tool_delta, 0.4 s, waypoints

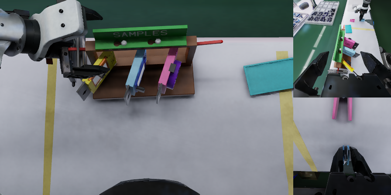R 391 828 119, 0 100 0, 100 0 7, 15. L -77 645 232, 79 61 13, 16 1 -99, 82. Camera 847, -1 98 22, 100 1 0

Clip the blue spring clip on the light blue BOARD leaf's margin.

R510477465501494477485 L492507491501505501501
